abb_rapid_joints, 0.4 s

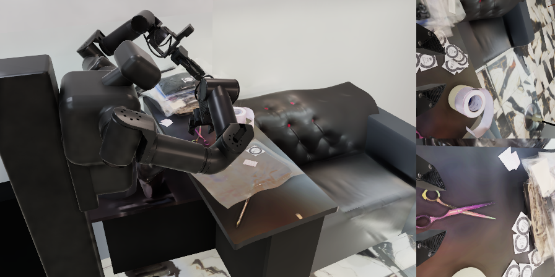R joints -72 -5 65 -101 -79 82 -11, 339 206 49, 6 53 -84, 99 -12 0, 61. L joints 42 73 82 -124 103 78 5, 403 398 212, 67 -24 -71, -34 -94 0, 45. Camera -24 -1018 844, 26 80 -54, 95 -30 0
T_ROB_R: MoveAbsJ [-71.6,-4.8,64.8,-100.8,-78.8,81.7,-10.8], vmax, fine, tool0;
T_ROB_R: g_MoveTo 60.9;
T_ROB_L: MoveAbsJ [42.2,73.0,82.0,-124.4,103.2,77.5,5.0], vmax, fine, tool0;
T_ROB_L: g_MoveTo 45.0;

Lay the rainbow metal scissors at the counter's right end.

T_ROB_R: MoveAbsJ [-74.0,-5.3,68.0,-99.9,-81.7,78.5,-11.9], vmax, fine, tool0;
T_ROB_R: g_MoveTo 60.2;
T_ROB_L: MoveAbsJ [43.0,73.1,82.3,-124.3,103.0,77.2,4.7], vmax, fine, tool0;
T_ROB_L: g_MoveTo 45.2;
